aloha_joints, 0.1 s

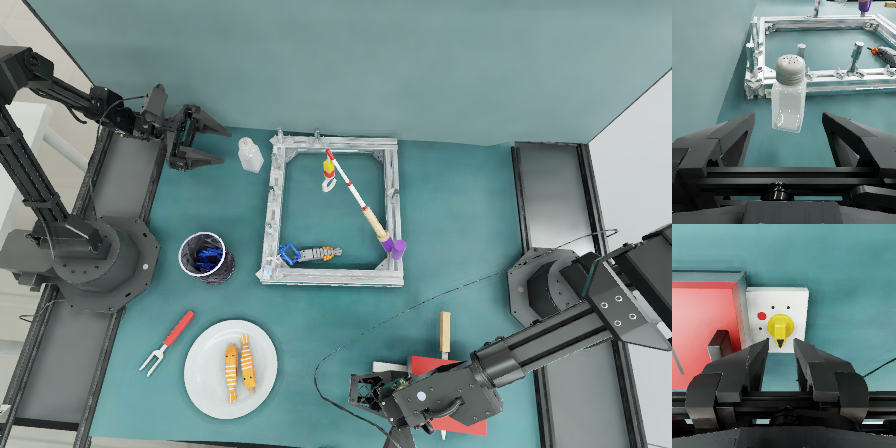R joints 31 17 14 -1 58 -58, -200 -126 63, 1 -1 -100, 2 100 -1, 24. L joints 92 26 43 98 -78 -21, 282 274 69, -4 -97 -24, -100 4 2, 66. Camera -175 -21 802, 36 2 -93, 7 -100 1
[1.610, 0.454, 0.757, 1.710, -1.369, -0.366, 0.92, 0.543, 0.292, 0.246, -0.025, 1.016, -1.020, 0.34]

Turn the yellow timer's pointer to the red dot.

[1.610, 0.454, 0.757, 1.710, -1.369, -0.366, 0.92, 0.544, 0.310, 0.257, -0.028, 0.988, -1.030, 0.33]
